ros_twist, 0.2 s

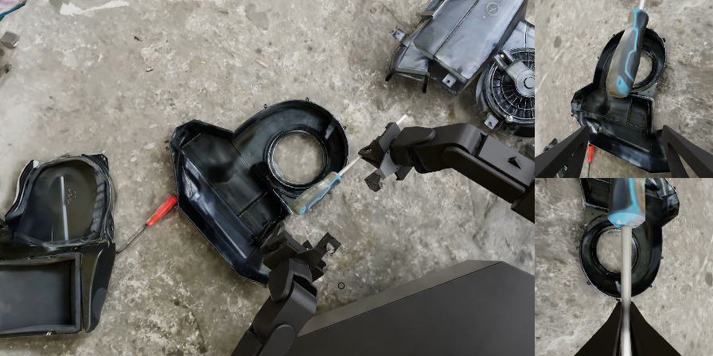R 490 -62 227, 28 54 -79, 84 27 48, 7. L 379 139 276, 63 -26 -73, -74 -49 -46, 69. Camera 373 196 1465, 11 -4 -99, -34 -94 0

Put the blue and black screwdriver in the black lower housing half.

right_twist: {linear: {x: 0.002, y: 0.110, z: -0.001}, angular: {x: -0.07, y: -0.19, z: 0.41}}
right_gripper: {position: 0.000}
left_twist: {linear: {x: -0.005, y: 0.000, z: -0.006}, angular: {x: 0.00, y: 0.00, z: 0.00}}
left_gripper: {position: 0.070}
